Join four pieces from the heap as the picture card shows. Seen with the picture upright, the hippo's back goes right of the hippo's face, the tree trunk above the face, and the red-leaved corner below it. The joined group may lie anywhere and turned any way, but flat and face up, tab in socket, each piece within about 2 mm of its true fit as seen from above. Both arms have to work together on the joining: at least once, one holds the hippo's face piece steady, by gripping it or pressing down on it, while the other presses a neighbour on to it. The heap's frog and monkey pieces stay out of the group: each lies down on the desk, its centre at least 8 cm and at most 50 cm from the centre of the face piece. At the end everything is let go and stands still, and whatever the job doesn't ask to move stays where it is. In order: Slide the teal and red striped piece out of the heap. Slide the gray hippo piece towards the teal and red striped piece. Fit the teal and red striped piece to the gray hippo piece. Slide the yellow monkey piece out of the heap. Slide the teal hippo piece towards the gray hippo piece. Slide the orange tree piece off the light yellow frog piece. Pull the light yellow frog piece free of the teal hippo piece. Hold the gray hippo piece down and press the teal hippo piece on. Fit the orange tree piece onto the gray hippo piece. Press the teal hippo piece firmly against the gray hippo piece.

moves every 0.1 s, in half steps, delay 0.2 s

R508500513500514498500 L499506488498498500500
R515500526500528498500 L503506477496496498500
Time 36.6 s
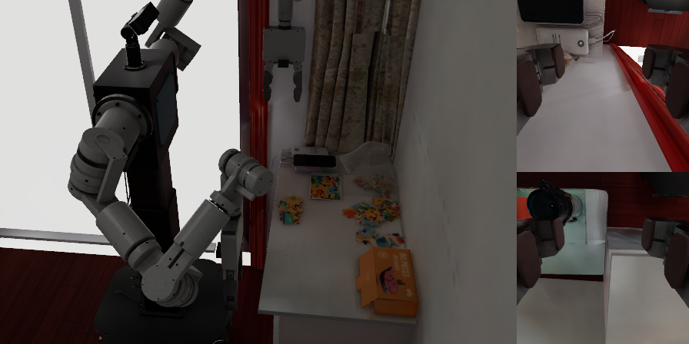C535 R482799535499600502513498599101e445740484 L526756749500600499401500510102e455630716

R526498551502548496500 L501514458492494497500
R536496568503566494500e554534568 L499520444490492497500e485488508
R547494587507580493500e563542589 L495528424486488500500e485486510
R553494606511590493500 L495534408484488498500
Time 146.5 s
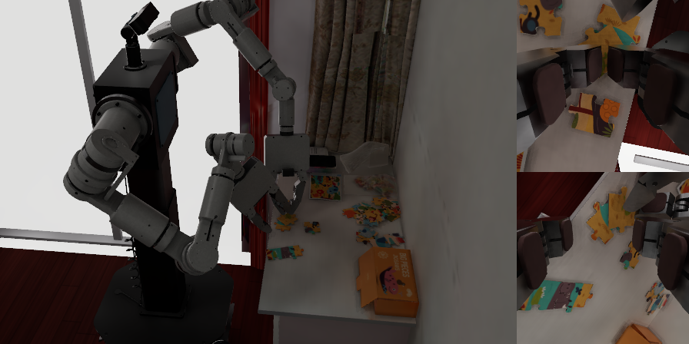C535 R516810629543585530570448548083e461763532 L526817646502594467400500494020e475652703

hold
hold
hold
hold
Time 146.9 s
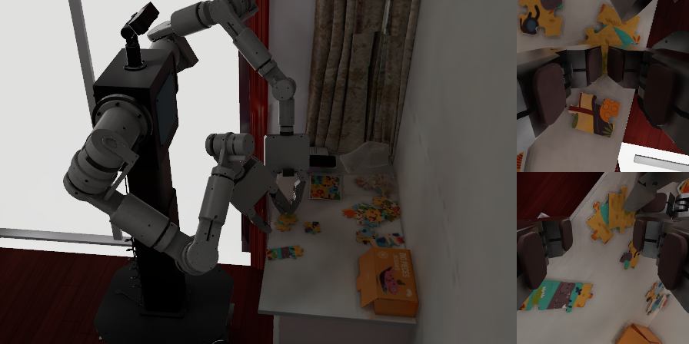C535 R516810629543585530570448548083e461763532 L526817646502594467400500494020e475652703

hold
hold
hold
hold
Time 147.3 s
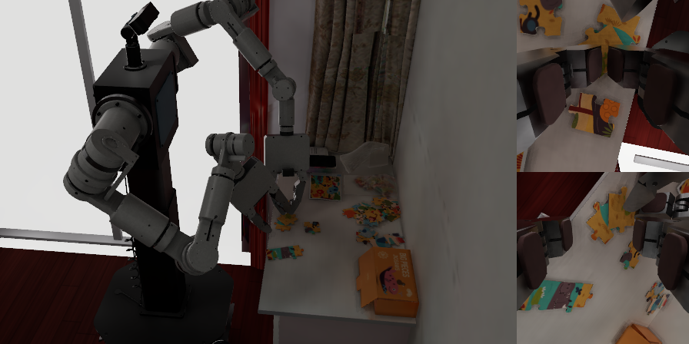C535 R516810629543585530570448548083e461763532 L526817646502594467400500494020e475652703

hold
hold
hold
hold
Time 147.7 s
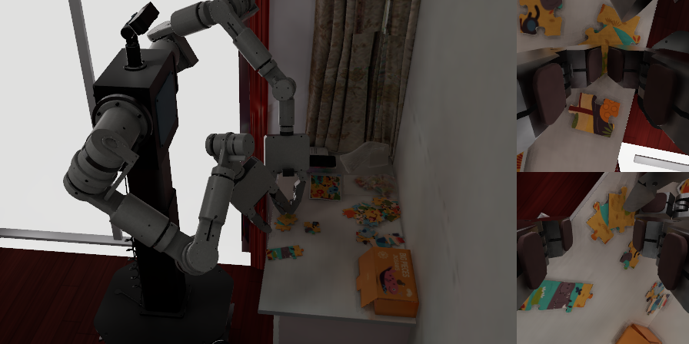C535 R516810629543585530570448548082e461763532 L526817646502594467400500494020e475652703

hold
hold
hold
hold
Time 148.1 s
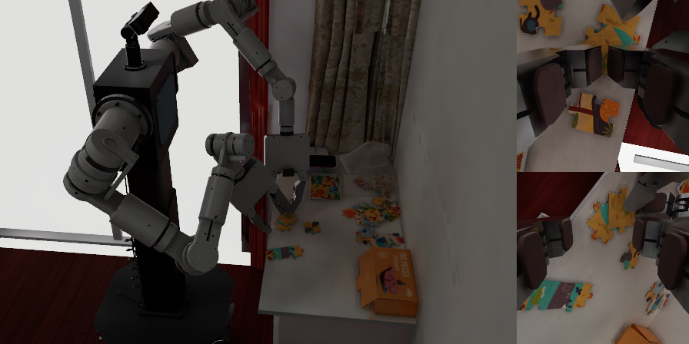C535 R516810629543585530570448548081e461763532 L526817646502594467400500494020e475652703

hold
hold
hold
hold
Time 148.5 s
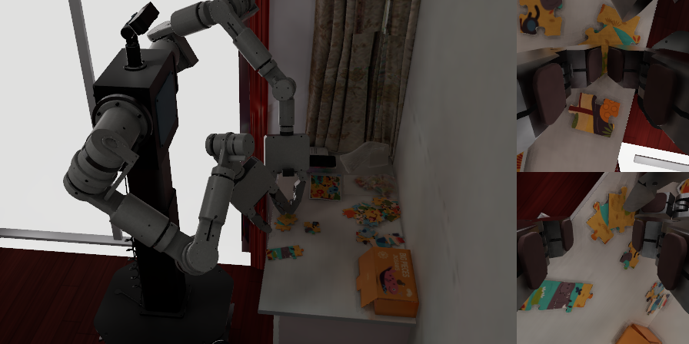C535 R516810629543585530570448548080e461763532 L526817646502594467400500494020e475652703

hold
hold
hold
hold
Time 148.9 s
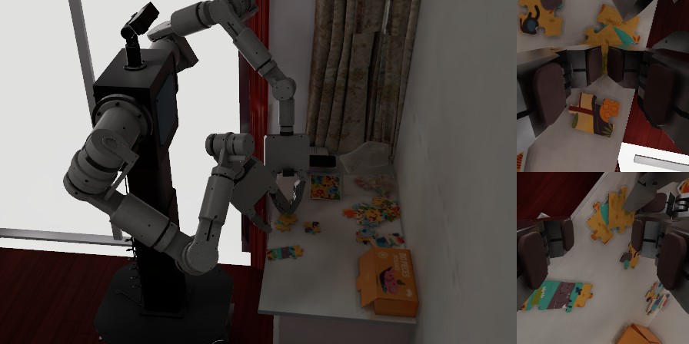C535 R516810629543585530570448548080e461763532 L526817646502594467400500494020e475652703

hold
hold
hold
hold
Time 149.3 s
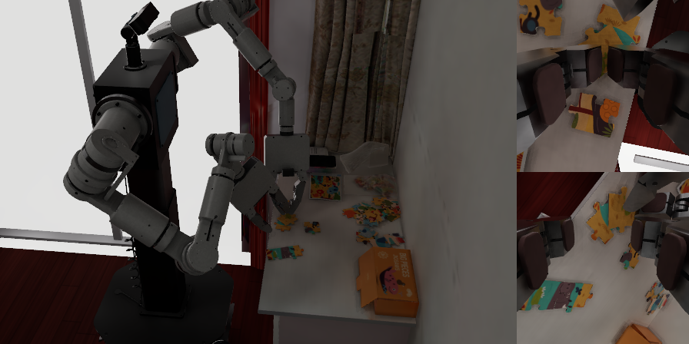C535 R516810629543585530570448548080e461763532 L526817646502594467400500494020e475652703

hold
hold
hold
hold
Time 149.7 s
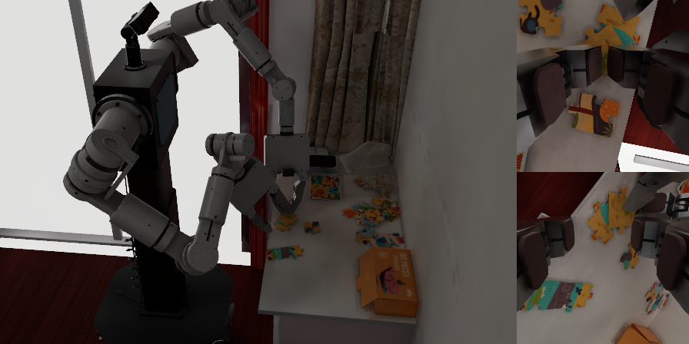C535 R516810629543585530570448548081e461763532 L526817646502594467400500494020e475652703

hold
hold
hold
hold
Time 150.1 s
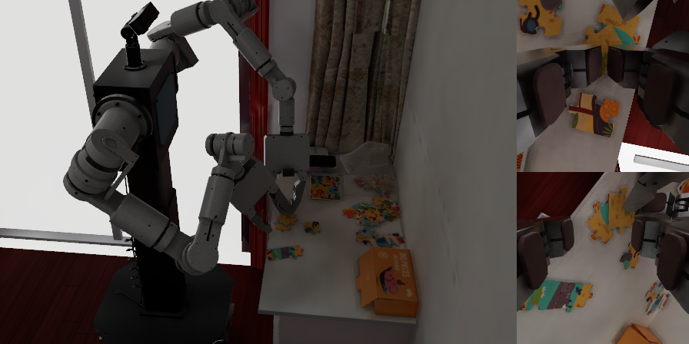C535 R516810629543585530570448548082e461763532 L526817646502594467400500494020e475652703

hold
hold
hold
hold
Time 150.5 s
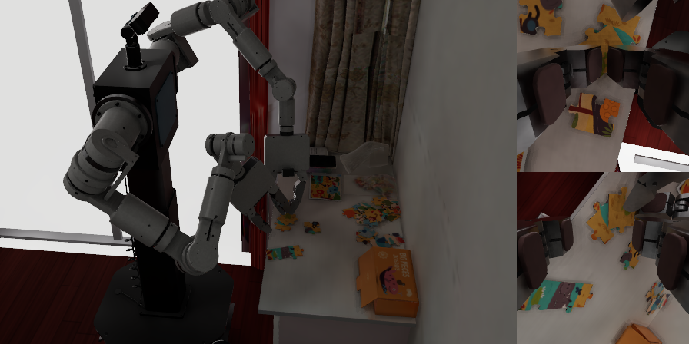C535 R516810629543585530570448548083e461763532 L526817646502594467400500494020e475652703

hold
hold
hold
hold
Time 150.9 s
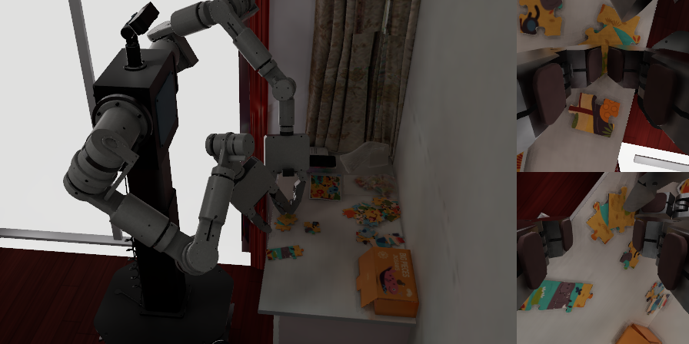C535 R516810629543585530570448548083e461763532 L526817646502594467400500494020e475652703

hold
hold
hold
L504506498
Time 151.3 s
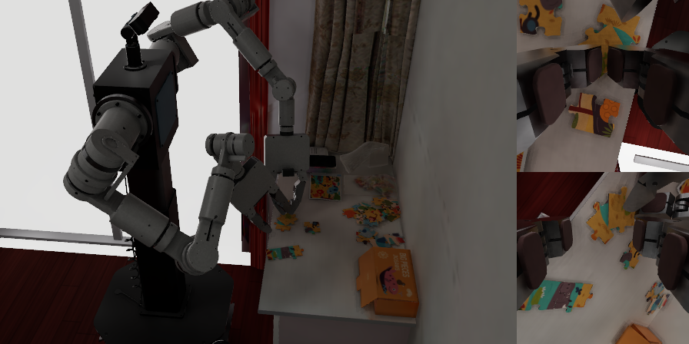C535 R516810629543585530570448548083e461763532 L526817646502594467400500494020e475653703

L507512495
L505512495
L504510498
L502508498
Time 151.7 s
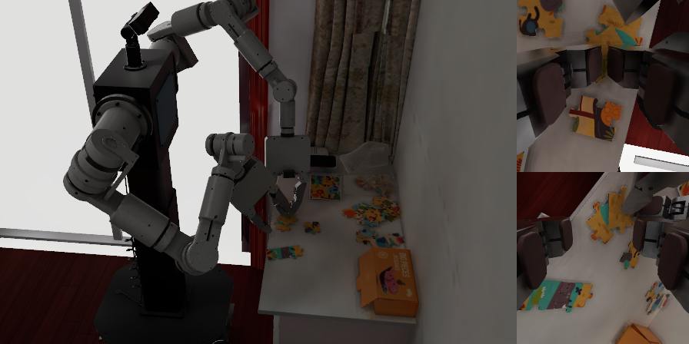C535 R516810629543585530570448548082e461763532 L527818645502594467400500494020e476654703

L502508498
L502508500
L500506500
hold
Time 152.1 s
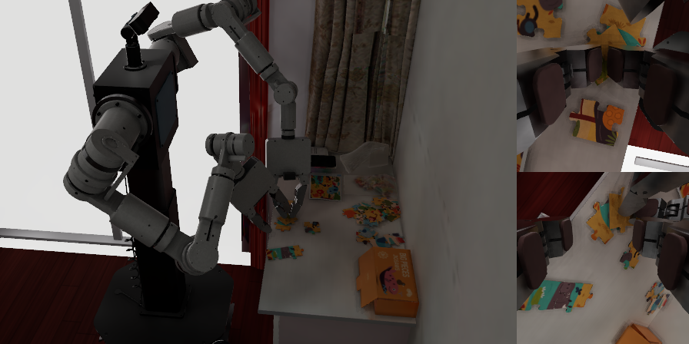C535 R516810629543585530570448548081e461763532 L528820645502594467400500494020e477655702

hold
hold
hold
hold
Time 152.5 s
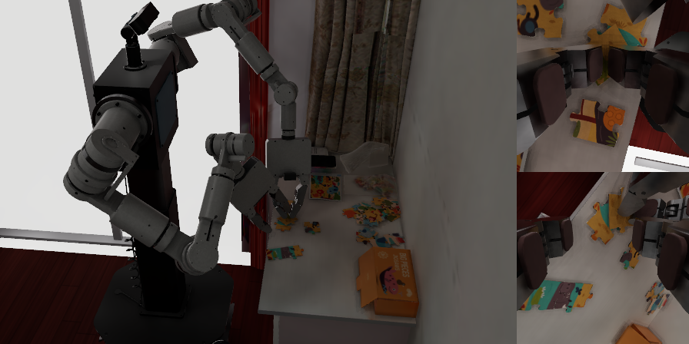C535 R516810629543585530570448548081e461763532 L528820645502594467400500494020e477655702

hold
hold
hold
hold
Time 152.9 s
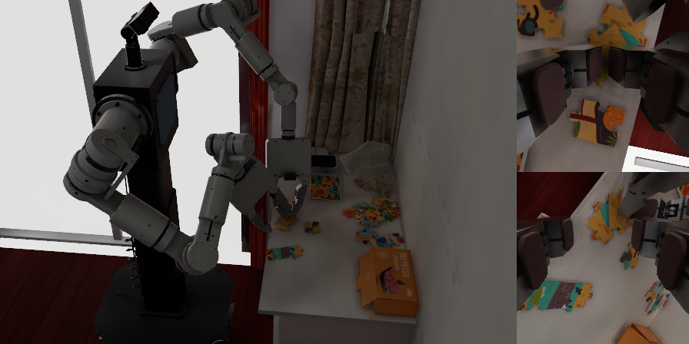C535 R516810629543585530570448548080e461763532 L528820645502594467400500494020e477655702

hold
hold
hold
hold
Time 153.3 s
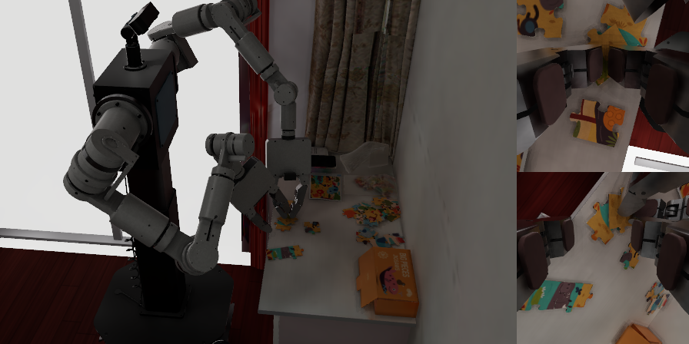C535 R516810629543585530570448548079e461763532 L528820645502594467400500494020e477655702

hold
hold
hold
hold
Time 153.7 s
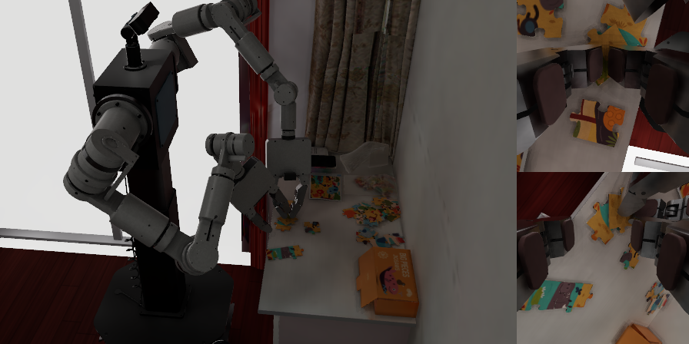C535 R516810629543585530570448548081e461763532 L528820645502594467400500494020e477655702

hold
hold
R504502502502502500496
R506502503502504500493
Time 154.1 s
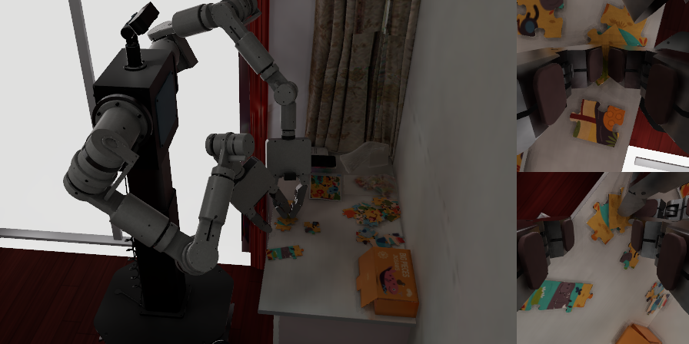C535 R516810629543585530570448548081e461763532 L528820645502594467400500494020e477655702

R511506505500510498484
R515506506500514498488
R518508512502514498493
R524510513504516498479
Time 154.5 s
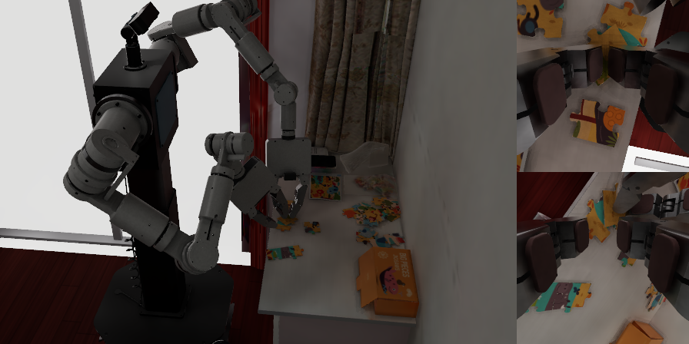C535 R519810630546584528572446544052e461764534 L528820645502594467400500494020e477655702

R530516517502510498500
R535520520500506498487
R526524513500502500490e512486497
R513526508500500500506e510484485
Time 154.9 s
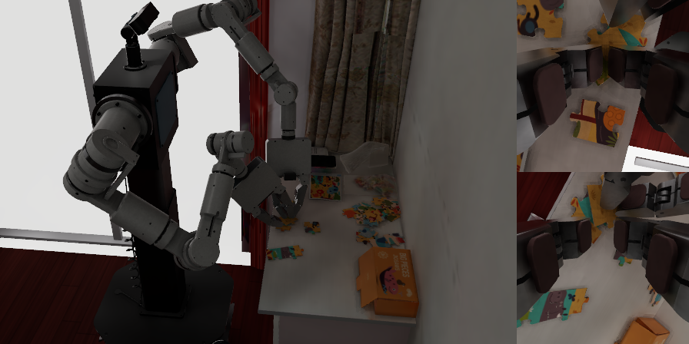C535 R525813633550583525575445536029e461764538 L528820645502594467400500494020e477655702

R505522495
R493516495
R489514491
R489512489
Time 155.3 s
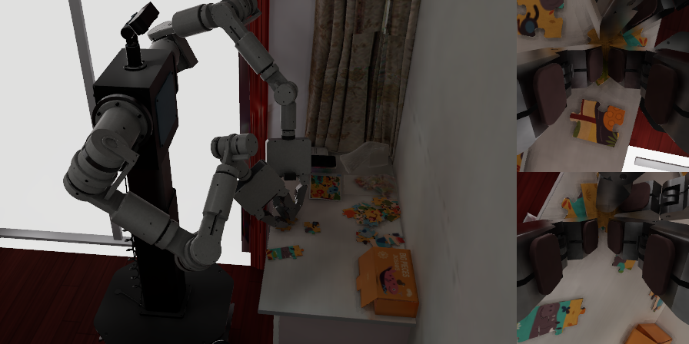C535 R527817635550583525575444536024e462763537 L528820645502594467400500494020e477655702

R485508472e498492464
R480504454e494490448
R480502436
R476502432
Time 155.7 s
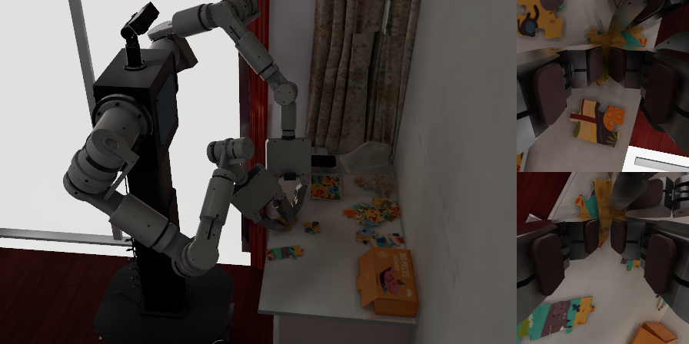C535 R524818631550583525575444535026e460763532 L528820645502594467400500494020e477655702

R481502446
R488502463
R494502483
R499502492
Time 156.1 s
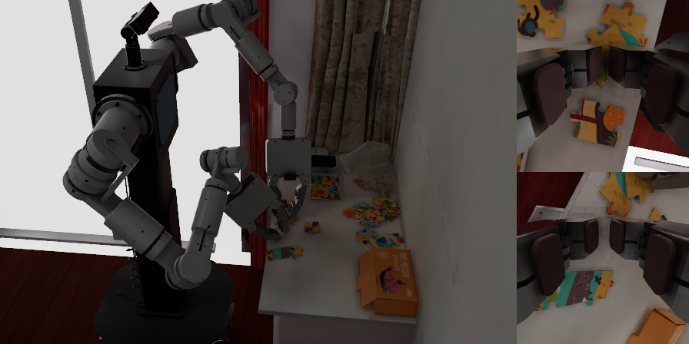C535 R520819620550583525575444536026e456764521 L528820644502594466400500494020e477655702

hold
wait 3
R504496502
R509492505
R509482505
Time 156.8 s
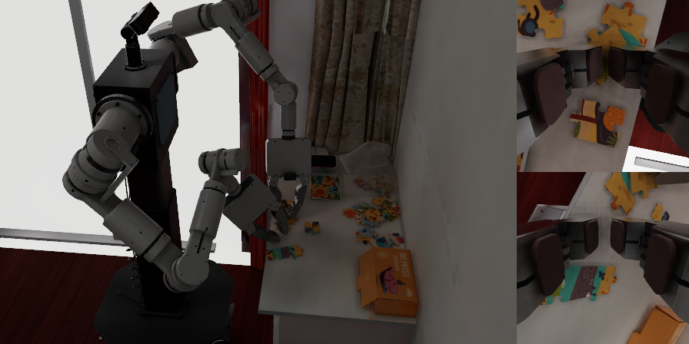C535 R519819618550583525575444536026e455764520 L528820644502594466400500494020e477655702

R507476505
R509480521
R512488535502500496500
R513494545503500494500
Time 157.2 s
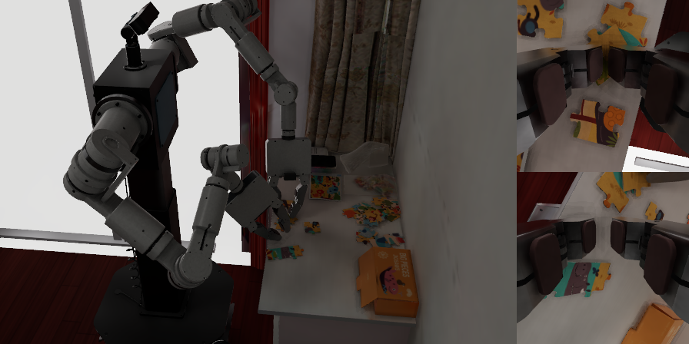C535 R521816619550583524575444536029e458762522 L528820644502594466400500494020e477655702

R512498549
R512498553503500496500
R514498553503500494500
R515506541
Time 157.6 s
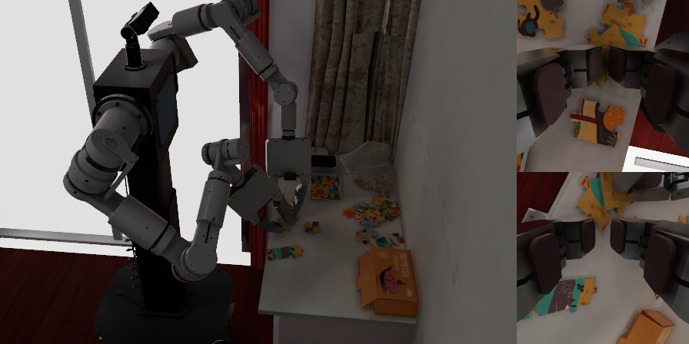C535 R524814628553581526573441535028e460762528 L528820644502594466400500494020e477655702

R516510534
R510512517e508490499
R501514506e504490485
R498514496
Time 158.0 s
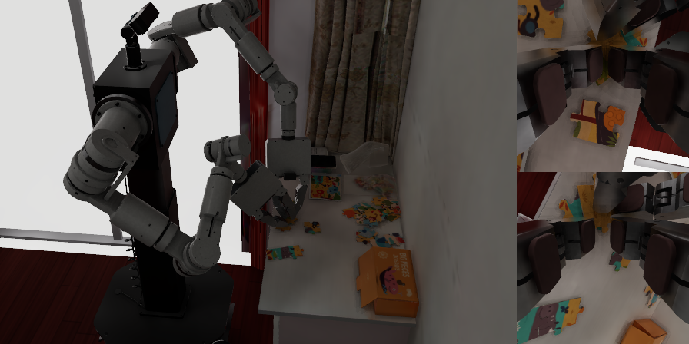C535 R527816636554580527572439534026e462762534 L528820644502594466400500494020e477655702

R492514497
R492516497
R494514497e498496482
R491514491e498496482
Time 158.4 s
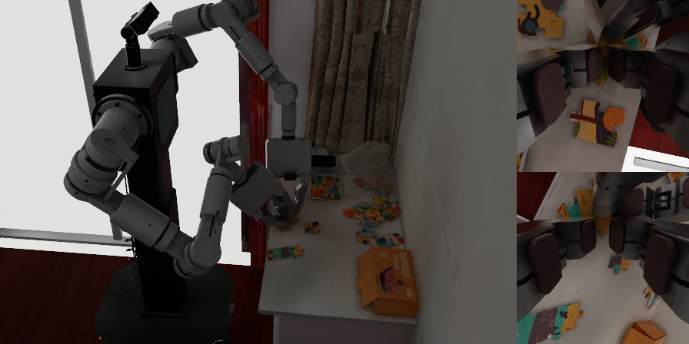C535 R527816636555579527572439533027e463761533 L528820644502594467400500493020e477655702

R500500500
R500500500
R498492498 L500498500
R500482504 L500496502
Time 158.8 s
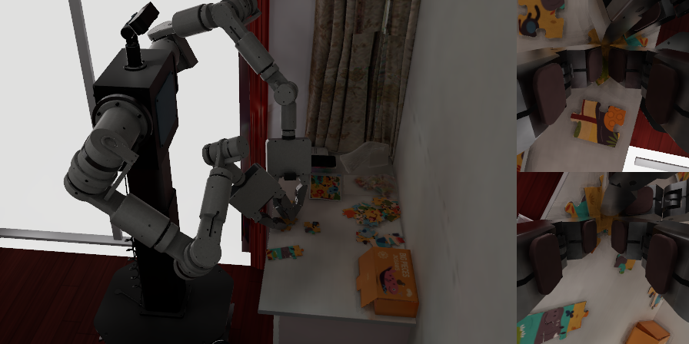C535 R526818635555579526572439534027e463760532 L528820644502594467400500494020e477655702

R504486502 L498508502
R504494502e498504500 L500510500
L506508499
L500504502e502502502
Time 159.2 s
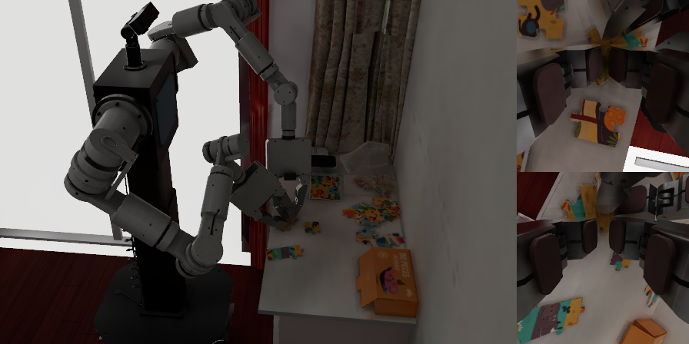C535 R526816635555579526572439534025e464759532 L528820644502594466400500494020e477655702

L515516508e508510501
L504506503
R505502505502500498500 L517514510e508510501
R511504509 L504506503e504504500
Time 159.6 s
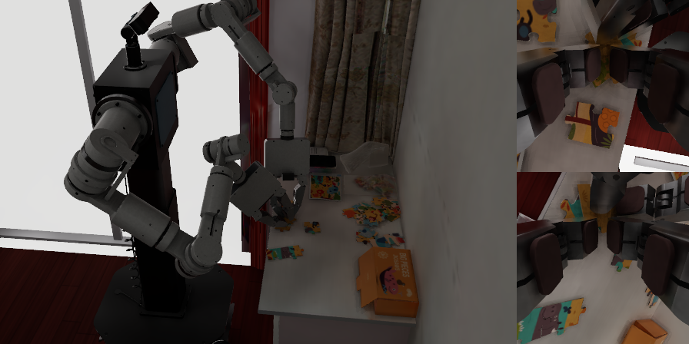C535 R526816635554580526572440534026e463760532 L526820644501594466400499495020e476655702

R504508503 L524516515e510512503
R496510497 L534508512500496496500e510508503
R500500500 L500500500500500500505
R500500500 L500500500500500500500
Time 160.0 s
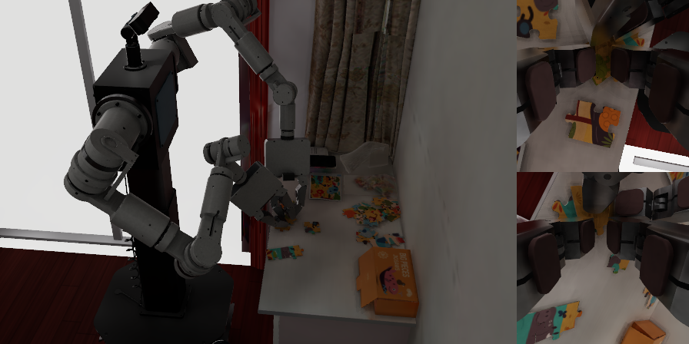C535 R527816636555579527571438533025e463761532 L526820644501594467400499495021e476655702

L525496503
R504494503 L504490502
R506494503 L523484503
R504496500 L508488501
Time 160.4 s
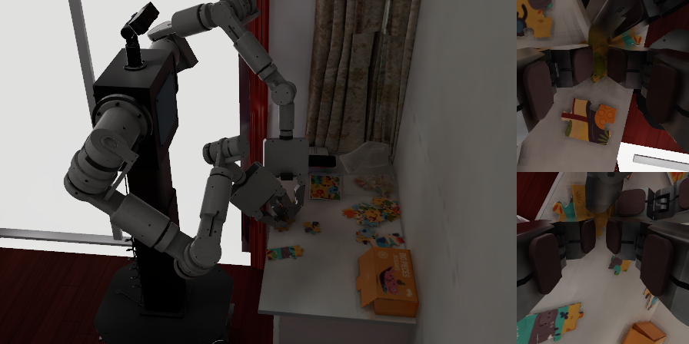C535 R527817637555579527571438534025e463761532 L525820645500595467400499496020e476655702

L502496498
hold
hold
hold
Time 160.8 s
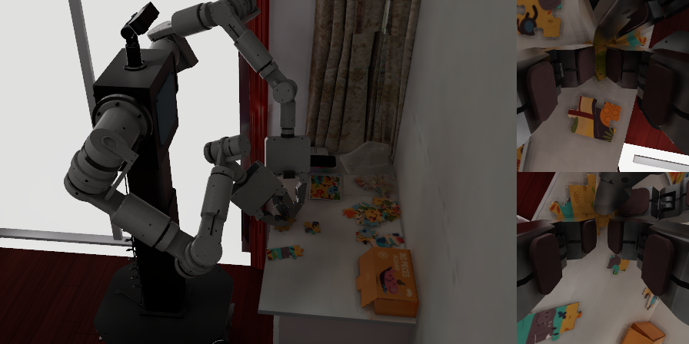C535 R527816637555579527571439534026e463760533 L527819645501594467400499494022e476654702

L506500503
L515500508
L519500508
L523502509
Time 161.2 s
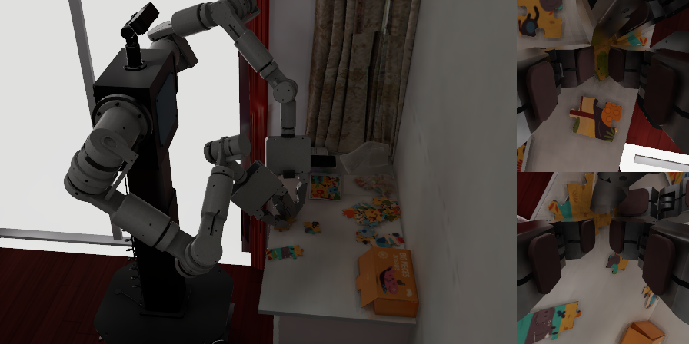C535 R528816637555579527571438534028e463760533 L528818645501594467400499495022e476654703

L526502513
L526502513
L528502513
L530502515
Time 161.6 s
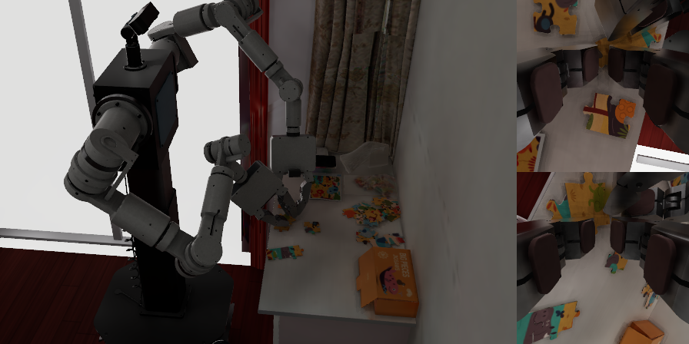C535 R528815637556579527571438533027e463760533 L532818647501594467400499495021e479656704

L532500516e510516499
L534500516e510518499
L534502516
L532502516
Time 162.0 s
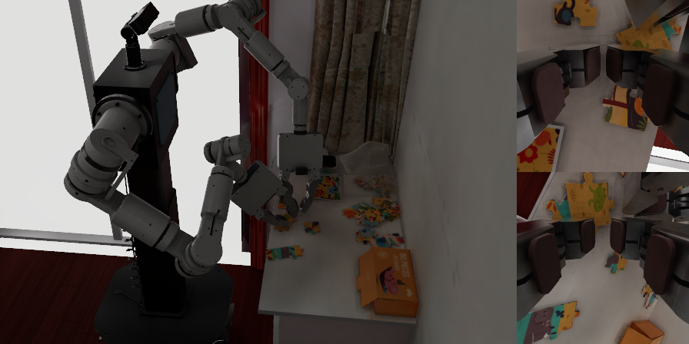C535 R528815637556579527571438533026e463760533 L539818650501594467400499495019e482659706

L526500513
L521500510
L515502506
L513502507
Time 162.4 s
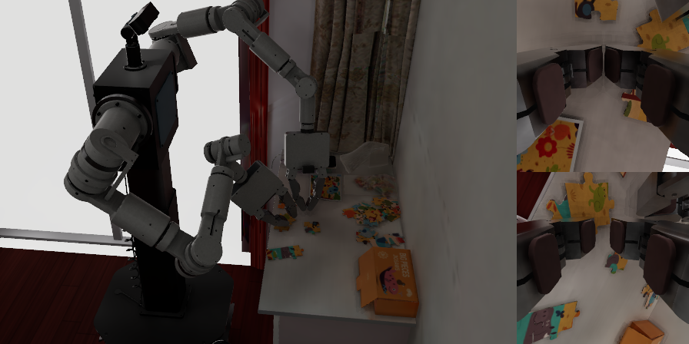C535 R528815637556579527571438533025e463760533 L545818652501594467400499495020e485661707

L504500503e497506492
Le495504491
hold
hold
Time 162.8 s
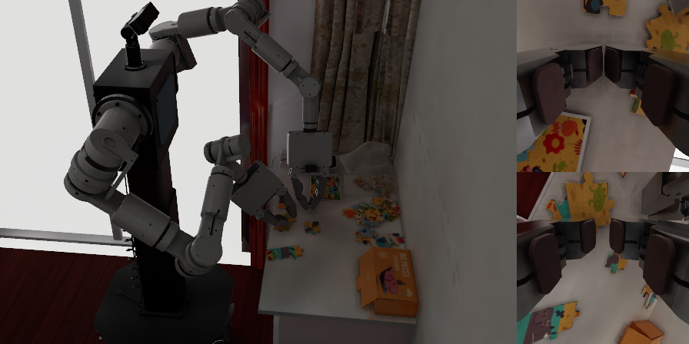C535 R528815637556579527571438533024e463760533 L546819654501594467400499494021e486663707

hold
hold
hold
hold
